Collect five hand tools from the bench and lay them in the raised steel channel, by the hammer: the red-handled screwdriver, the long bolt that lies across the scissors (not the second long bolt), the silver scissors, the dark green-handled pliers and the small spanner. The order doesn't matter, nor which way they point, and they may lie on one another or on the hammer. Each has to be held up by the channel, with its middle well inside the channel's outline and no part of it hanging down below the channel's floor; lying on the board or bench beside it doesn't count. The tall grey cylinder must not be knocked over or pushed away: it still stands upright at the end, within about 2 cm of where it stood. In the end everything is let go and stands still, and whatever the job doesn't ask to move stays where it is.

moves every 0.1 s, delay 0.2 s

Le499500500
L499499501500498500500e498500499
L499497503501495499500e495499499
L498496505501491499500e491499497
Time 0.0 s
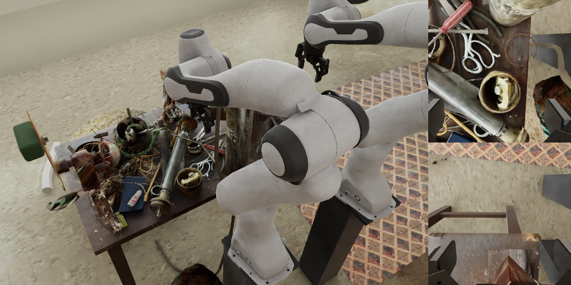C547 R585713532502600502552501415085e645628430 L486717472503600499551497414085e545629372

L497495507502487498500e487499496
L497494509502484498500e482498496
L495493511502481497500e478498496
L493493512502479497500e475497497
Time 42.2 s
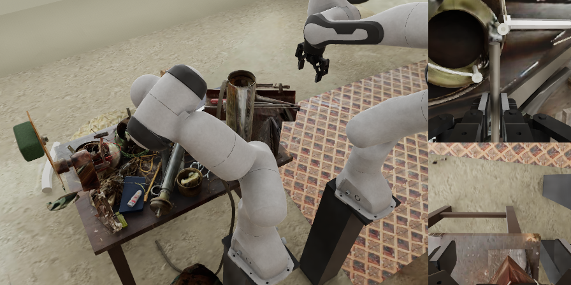C547 R585713532502600502552501415085e645628430 L489782502538592500581467549009e470646414

hold
L499490499500500498491
L498480499500500496491
L489468498499497490491
L481457498500495483491
L473442496500491479491
L470433494500488477491
L475422495499484483491
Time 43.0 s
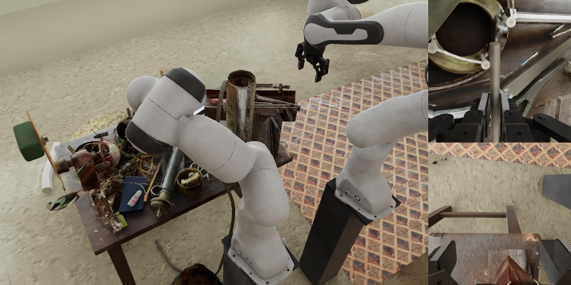C547 R585713532502600502552501415085e645628430 L485775499547588496575462554009e470646408

L481415496497482490491
L491410498492481499491
L497410497486481506491
L502413498479482512491e575444510
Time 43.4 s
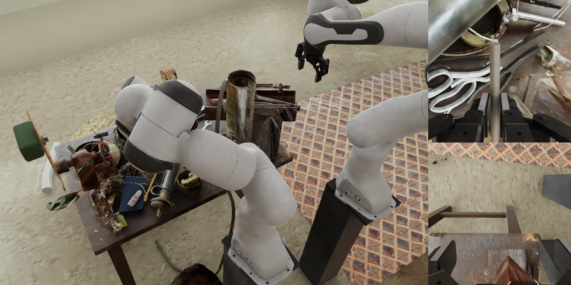C547 R585713532502600502552501415085e645628430 L476756497560580503559453566009e471645397

L506418499474483516491e581445525
L513428506472484517491
L519438512472484517491
L528453520474483517491
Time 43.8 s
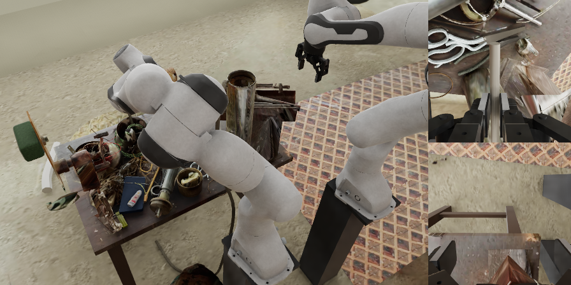C547 R585713532502600502552501415085e645628430 L474728498554584500547469583009e483635393

L536465525476482517491
L544483529478482518491
L550497532480481518491
L552513533482481519491
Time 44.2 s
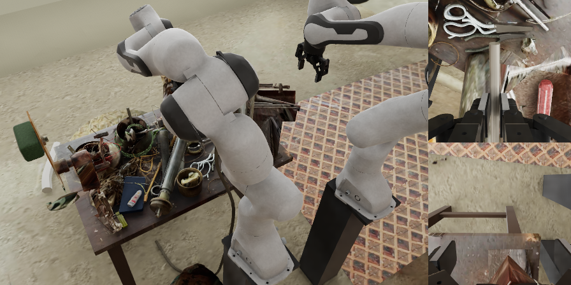C547 R585713532502600502552501415085e645628430 L480711504542590489533497594009e497627402

L552525533484481520491
L543530529487484518491
L533532526491487516491
L520527518494492511491
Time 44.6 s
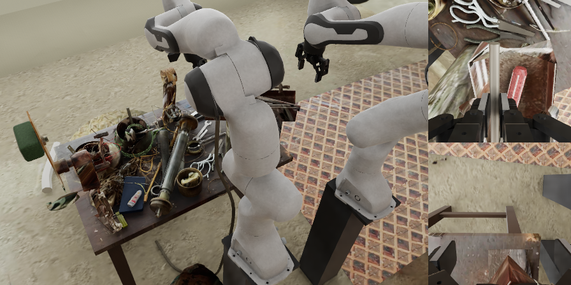C547 R585713532502600502552501415085e645628430 L494710513529594481512516598009e510624413

L511521512496496506491
L507516507498498502491
L506513506
L507513504
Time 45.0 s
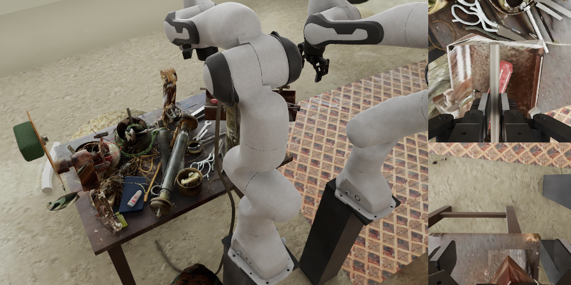C547 R585713532502600502552501415085e645628430 L499714517519596477502523597009e519623419

L507514504
L506514504
L505514503
L503512501
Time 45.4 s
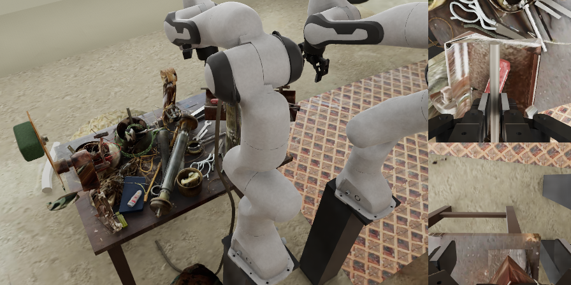C547 R585713532502600502552501415085e645628430 L500714518521595478500522598009e521624421

L502509500
L501505499
hold
L500498499
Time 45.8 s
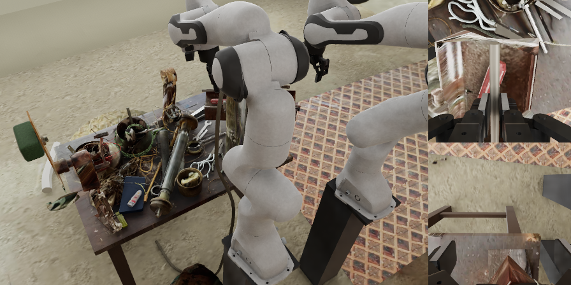C547 R585713532502600502552501415085e645628430 L500717518519595476501524597009e524624423

L500496499
L501496500
L503496500
L503496500
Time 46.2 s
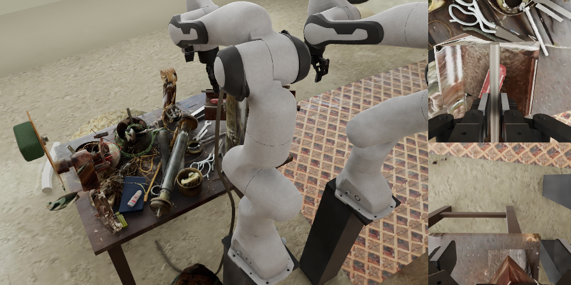C547 R585713532502600502552501415085e645628430 L500718518518595476501524597009e525624424

L503496500
L503496500
L503497500
L503497500
L503498500
L502499499
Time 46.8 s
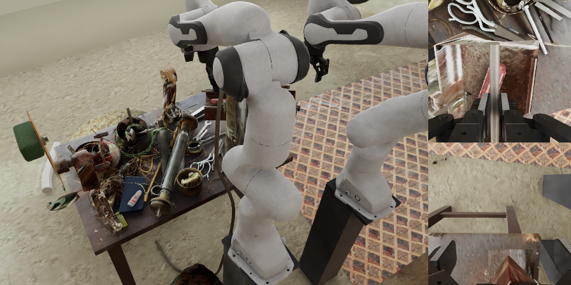C547 R585713532502600502552501415085e645628430 L500717518519595477501523597009e524624423

hold
hold
L500501499
L499502498
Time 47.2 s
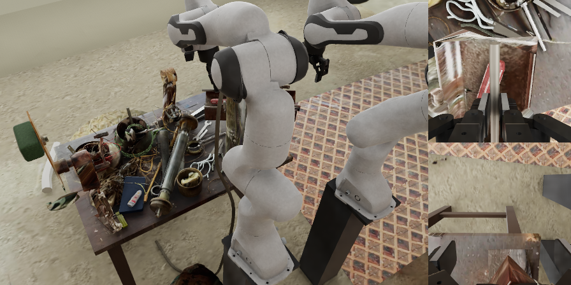C547 R585713532502600502552501415085e645628430 L501717519520595478502523597009e523624423

L499502498
L498502498
L498502498
L498501498
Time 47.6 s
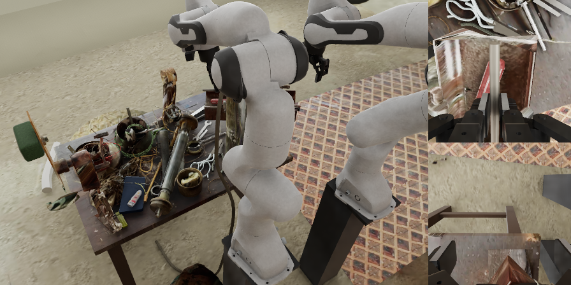C547 R585713532502600502552501415085e645628430 L501717519520595477502523597009e523624423

L498501499
L498501499
L498500499
L498508499
L499515499499499501491
L499519500
L498521502
L498516505
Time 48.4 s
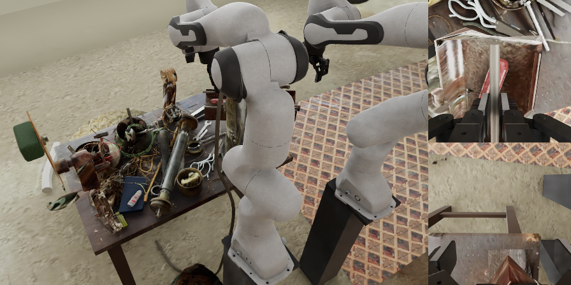C547 R585713532502600502552501415085e645628430 L501718517520595476501524597009e523624423

L498512506
L497508508
L498506508
L498506508501499501514
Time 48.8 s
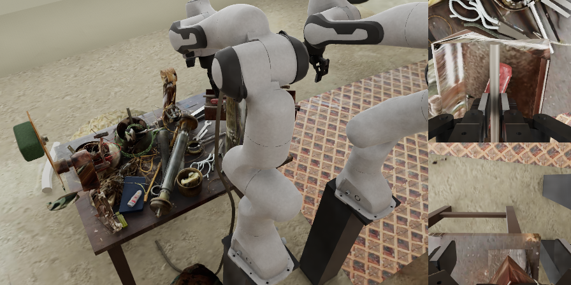C547 R585713532502600502552501415085e645628430 L501722516520595476501525597009e524624423

L498506508501499501507
L497506507500500501507
L496505505
L495503503
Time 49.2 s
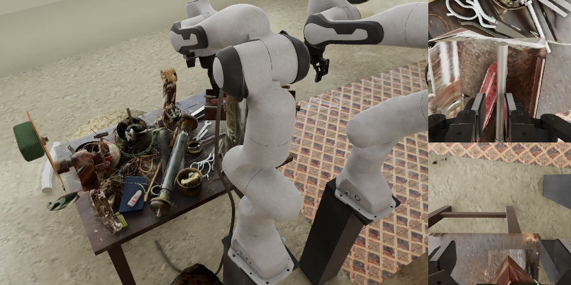C547 R585713532502600502552501415085e645628430 L502722518521595477500524597016e525624424

L495499502
L497497502
L500496501
L500496500
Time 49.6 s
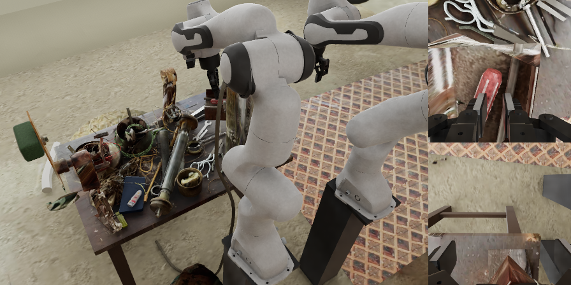C547 R585713532502600502552501415085e645628430 L501724518519595476500525597016e528625427

L501496500
L502498498
L503499497
L504500497
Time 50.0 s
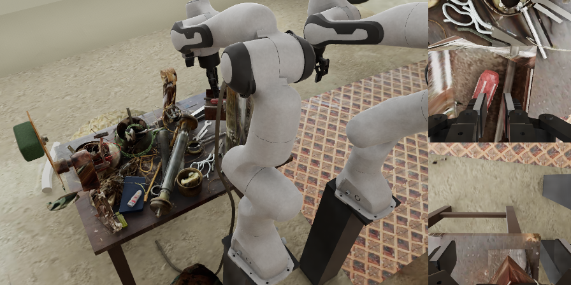C547 R585713532502600502552501415085e645628430 L500723519519595477500524597016e528625427

L503497497
L503494498
L502485499
L501476501
L500479500
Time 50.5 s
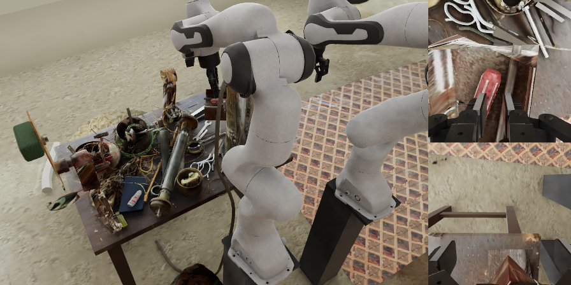C547 R585713532502600502552501415085e645628430 L500722519519595476500525597016e528625427

L500484499
L499491497
L499495495
L499496495
